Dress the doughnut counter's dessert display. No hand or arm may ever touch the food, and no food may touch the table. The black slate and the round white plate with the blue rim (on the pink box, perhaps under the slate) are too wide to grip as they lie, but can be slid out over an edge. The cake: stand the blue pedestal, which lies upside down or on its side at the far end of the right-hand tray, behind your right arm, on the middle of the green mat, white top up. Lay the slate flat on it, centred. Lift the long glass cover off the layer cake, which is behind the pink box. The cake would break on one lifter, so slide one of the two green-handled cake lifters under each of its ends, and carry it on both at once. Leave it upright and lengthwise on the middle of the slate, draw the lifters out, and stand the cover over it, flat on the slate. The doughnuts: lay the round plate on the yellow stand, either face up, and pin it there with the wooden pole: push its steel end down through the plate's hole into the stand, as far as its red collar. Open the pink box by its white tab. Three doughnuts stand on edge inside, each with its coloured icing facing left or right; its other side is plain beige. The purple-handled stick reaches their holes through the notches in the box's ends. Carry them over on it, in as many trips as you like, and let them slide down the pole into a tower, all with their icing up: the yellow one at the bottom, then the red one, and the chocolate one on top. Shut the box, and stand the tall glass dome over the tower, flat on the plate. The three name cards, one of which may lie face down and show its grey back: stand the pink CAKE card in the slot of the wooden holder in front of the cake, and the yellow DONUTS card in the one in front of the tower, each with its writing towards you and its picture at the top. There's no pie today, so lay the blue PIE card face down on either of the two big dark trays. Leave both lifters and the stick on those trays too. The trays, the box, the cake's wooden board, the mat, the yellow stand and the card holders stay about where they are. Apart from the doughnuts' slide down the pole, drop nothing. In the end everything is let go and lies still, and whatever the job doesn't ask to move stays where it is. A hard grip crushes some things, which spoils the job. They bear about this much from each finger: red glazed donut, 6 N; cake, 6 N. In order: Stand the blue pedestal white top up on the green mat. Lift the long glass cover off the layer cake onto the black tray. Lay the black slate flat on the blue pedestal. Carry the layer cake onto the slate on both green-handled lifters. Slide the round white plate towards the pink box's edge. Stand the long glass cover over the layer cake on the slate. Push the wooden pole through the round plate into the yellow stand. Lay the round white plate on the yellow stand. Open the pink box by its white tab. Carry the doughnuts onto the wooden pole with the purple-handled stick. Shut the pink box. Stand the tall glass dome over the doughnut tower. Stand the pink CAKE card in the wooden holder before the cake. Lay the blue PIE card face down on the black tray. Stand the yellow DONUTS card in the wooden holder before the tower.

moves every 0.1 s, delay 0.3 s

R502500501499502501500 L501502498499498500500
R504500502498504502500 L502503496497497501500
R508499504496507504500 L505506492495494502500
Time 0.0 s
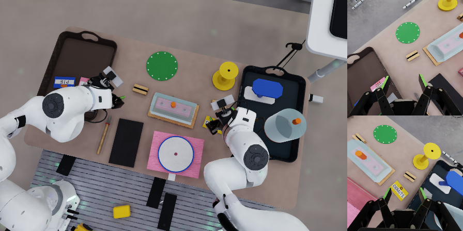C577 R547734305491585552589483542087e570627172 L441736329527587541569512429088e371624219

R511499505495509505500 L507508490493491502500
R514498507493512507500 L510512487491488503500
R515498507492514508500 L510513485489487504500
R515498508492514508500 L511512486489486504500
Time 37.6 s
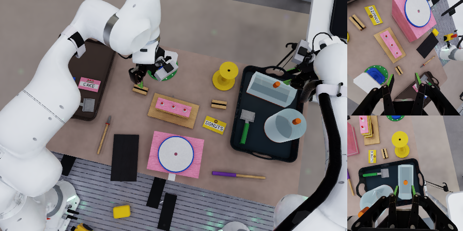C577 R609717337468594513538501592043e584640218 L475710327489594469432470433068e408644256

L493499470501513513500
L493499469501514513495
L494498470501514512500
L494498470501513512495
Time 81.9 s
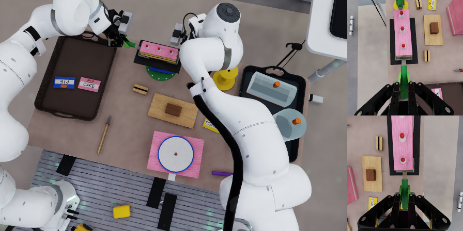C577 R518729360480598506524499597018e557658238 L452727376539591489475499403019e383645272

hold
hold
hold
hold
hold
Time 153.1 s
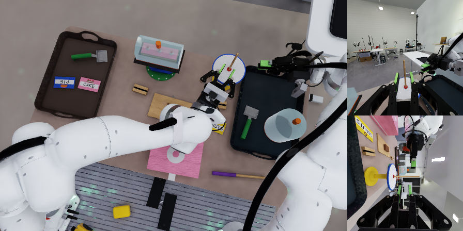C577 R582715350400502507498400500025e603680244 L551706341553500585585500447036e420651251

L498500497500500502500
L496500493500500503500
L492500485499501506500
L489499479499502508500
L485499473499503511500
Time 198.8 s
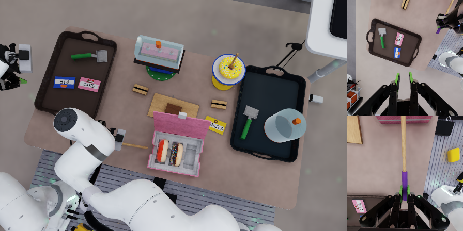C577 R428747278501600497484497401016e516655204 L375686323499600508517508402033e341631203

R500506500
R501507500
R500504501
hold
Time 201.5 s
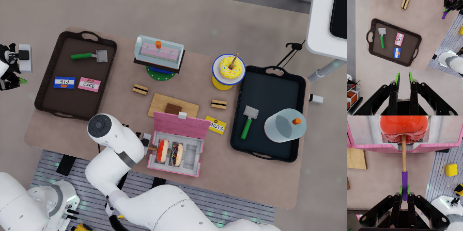C577 R450750274500600496484497401016e530642198 L375686323499600508517508402033e341631203

R502462499500501498490
R502459500499501497490
R501462500499500496490
R501465500499500495490
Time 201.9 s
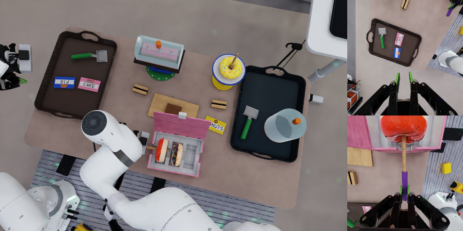C577 R450737275500600496484497401016e532640197 L375686323499600508517508402033e341631203

R501477500500500496490
R500485501
R501495501
R502498501
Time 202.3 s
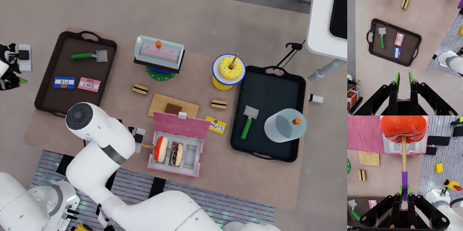C577 R450722274505600495483496401016e533640197 L375686323499600508517508402033e341631203

hold
hold
R502495501500500498490
R504489503501499498490
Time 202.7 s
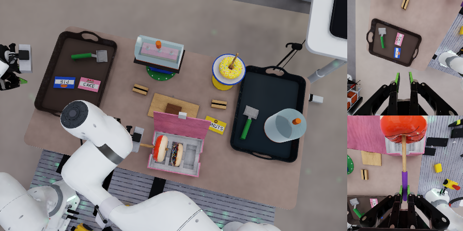C577 R450720274506600495483496401016e533640197 L375686323499600508517508402033e341631203

R506476506
R509469508502498500490
R512459510502497500490
R513455511502497499490
R513454512502497499490
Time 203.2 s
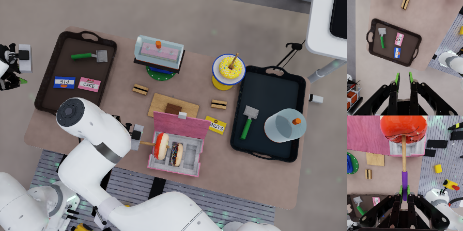C577 R452713276507600497485498401016e533640197 L375686323499600508517508402033e341631203

R513454513502497499490
R513457514502497499490
R513457515502497499490
R515466517503496499490
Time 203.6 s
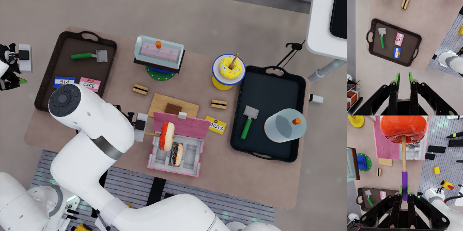C577 R457694281507600500489501401016e535639198 L375686323499600508517508402033e341631203

R517473517503496499490
R520486520504496499490
R521493522504495499490
R522499523504494500490
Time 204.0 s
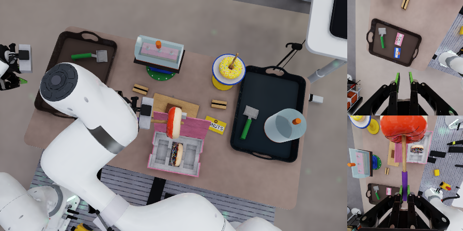C577 R463678287508600504494505400016e535640201 L375686323499600508517508402033e341631203

R523500523504495500490
R524500522505495500490
R523501522505494500490
R522501522504494501490
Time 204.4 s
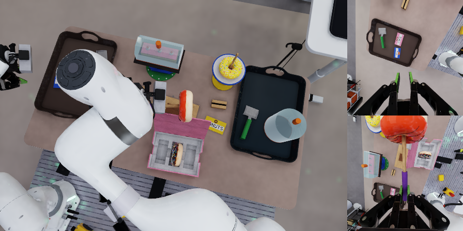C577 R472675297508599511502510401016e538639202 L375686323499600508517508402033e341631203

R524500523504495501490
R523500523505495500490
R522501521505494500490
R521504521504495501490
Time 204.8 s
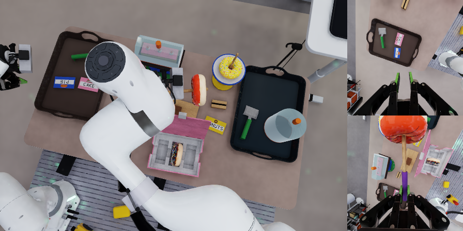C577 R480675305507598517509516402016e543636201 L375686323499600508517508402033e341631203

R522507521504495501490
R519512519504495501490
R517516517504496501490
R517520516503496501490
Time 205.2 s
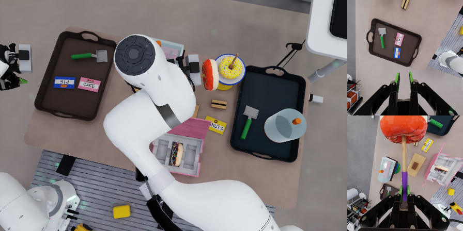C577 R491676316504597524517523404016e548634200 L375686323499600508517508402033e341631203

R517522516503496500490
R516522516503496501490
R516521517504496501490
R516518516503496501490
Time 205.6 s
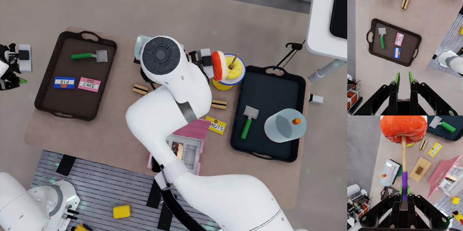C577 R498683324502596529523527407016e552633200 L375686323499600508517508402033e341631203

R513515512503496501490
R509511510502497501490
R505506505
R505504505501499501490
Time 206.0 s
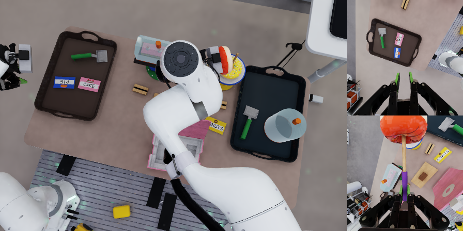C577 R505691331499594533528532409016e554633200 L375686323499600508517508402033e341631203

R504504506501498501490
R506507506
R505505506501499500490
R503504505
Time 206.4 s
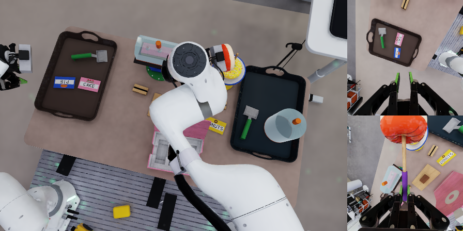C577 R508694333498594534530534411016e555633200 L375686323499600508517508402033e341631203

R502503503501499500490
R503503503
R503503504501499501490
R503503504
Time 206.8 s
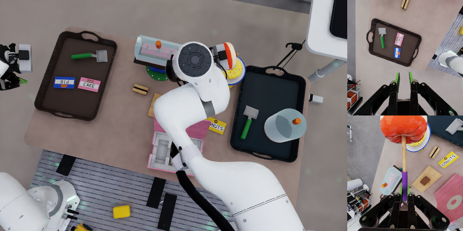C577 R509696335497594535531534411016e555633201 L375686323499600508517508402033e341631203

R502502503
hold
hold
hold
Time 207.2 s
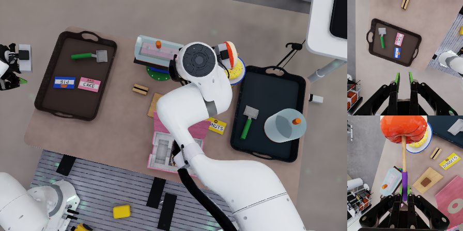C577 R511697336496593536532535412016e555633201 L375686323499600508517508402033e341631203

R502499502500499503490
R506497503499499506490
R508490503497500510490
R506482501495500513490
R503476500494499515490
R504475500495499515490
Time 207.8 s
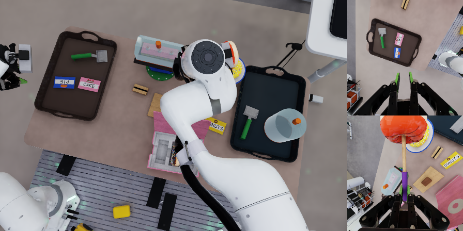C577 R512696338490593535530536412016e556633201 L375686323499600508517508402033e341631203

R505476501495500515490
R504476501495500515490
R506478503496499513490
R507481503496499512490
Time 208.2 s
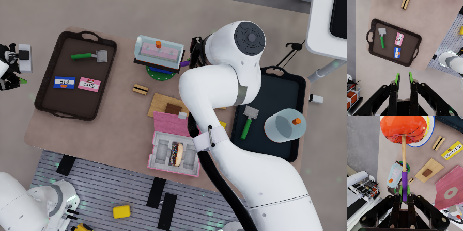C577 R514686338470591528522535409016e559633203 L375686323499600508517508402033e341631203

R506483503496500512490
R507483503496500512490
R509483503496499511490
R509484503496499511490
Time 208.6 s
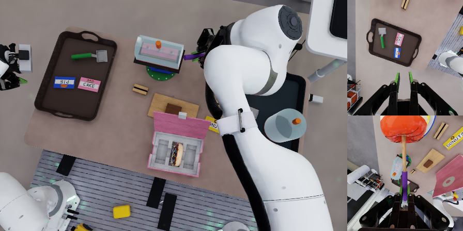C577 R517677339452585522515533407016e560634205 L375686323499600508517508402033e341631203

R510484504496500511490
R510485503496500511490
R511485503496499511490
R512486504496499511490
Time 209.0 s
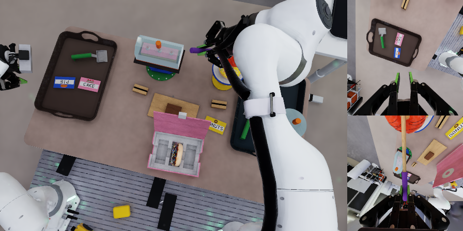C577 R520670340438577518510530405016e561636210 L375686323499600508517508402033e341631203

R513487505496500511490
R512486505497500511490
R513487504496500512490
R514488504496500512490
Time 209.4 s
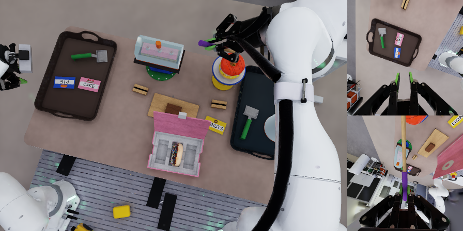C577 R525664342427567513505525403016e563638216 L375686323499600508517508402033e341631203

R514490504496500511490
R512489504497499510490
R507492503498499506490
R505496502498500504490
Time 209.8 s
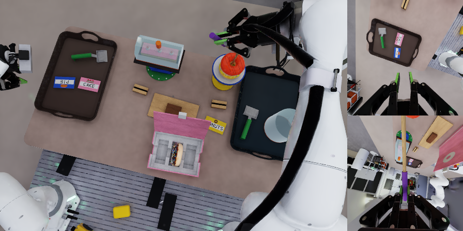C577 R531659344416554511501521402016e567641221 L375686323499600508517508402033e341631203

R500498500
R501498499
R502499499
hold
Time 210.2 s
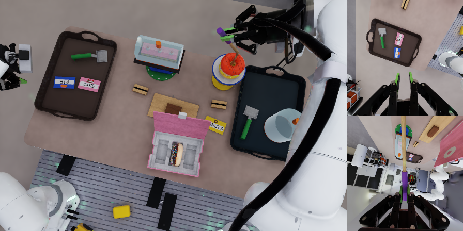C577 R534657345412547509500518402016e569644225 L375686323499600508517508402033e341631203

hold
hold
hold
hold
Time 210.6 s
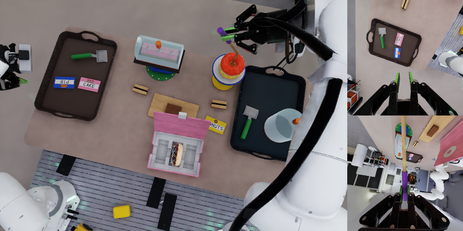C577 R534657345412546509500518402016e569644225 L375686323499600508517508402033e341631203

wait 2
R500496500
R499492500
R495487497498500499490
R491485495496499498490
R484484491493499495490
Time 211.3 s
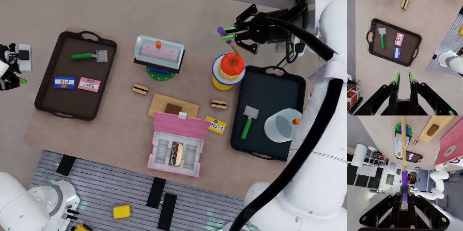C577 R534655345412546509500518402016e569644225 L375686323499600508517508402033e341631203

R481485489491499494490
R477490486491499493490
R476495485490500492490
R474502484490500491490
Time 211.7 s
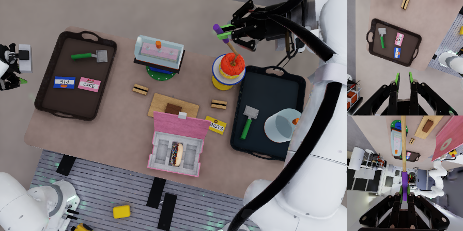C577 R529649341414550504501510400016e569645227 L375686323499600508517508402033e341631203

R474504483491499491490
R476509482491499491490
R476511482492500490490
R476512482493500490490
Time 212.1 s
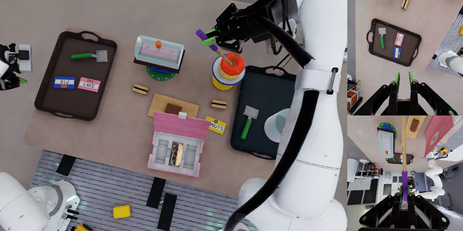C577 R520647335419558496502497400016e567647228 L375686323499600508517508402033e341631203

R476512481493500490490
R479514480493500490490
R479515480494500489490
R478514480496500489490
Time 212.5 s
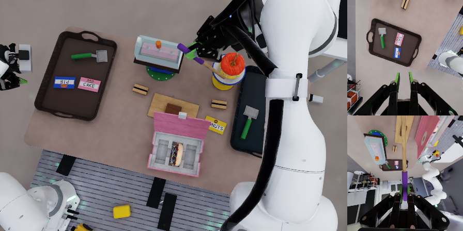C577 R509651327428568488502484401016e562647227 L375686323499600508517508402033e341631203

R479514480496500490490
R480515481497501490490
R480516481497500489490
R480516480498500489490
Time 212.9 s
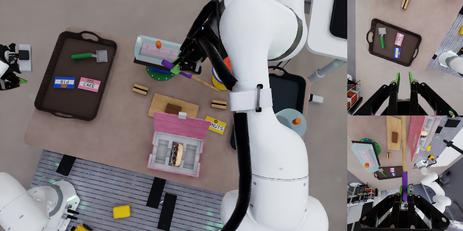C577 R498657317441578480499474403016e555645224 L375686323499600508517508402033e341631203

R481516480499500489490
R482516480500501489490
R481515479500501489490
R481516480501500489490
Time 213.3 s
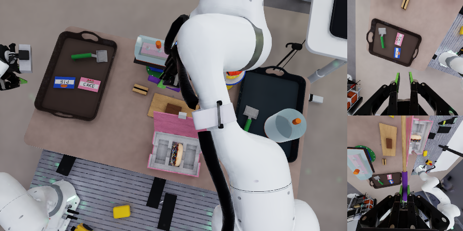C577 R490664309454585476494470405016e549643219 L375686323499600508517508402033e341631203

R482517481502500489490
R481516480503500490490e498491482
R481515479504500490490e500491482
R483516479505500490490
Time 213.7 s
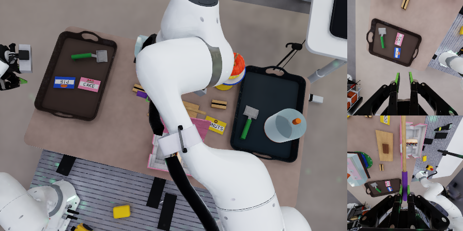C577 R481671300468592477489472405016e545641213 L375686323499600508517508402033e341631203

R482516479505500490490
R481518480506500491490
R483519482506500492490
R485522483506500493490
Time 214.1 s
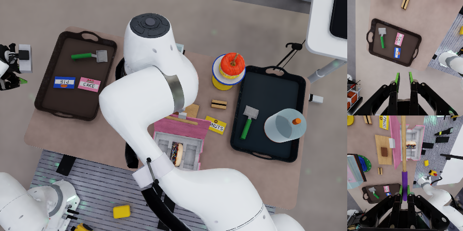C577 R473677291483597482486479403016e543638206 L375686323499600508517508402033e341631203

R486523484506500493490
R485524487506500494490
R484525488505500496490
R482525492503500498490
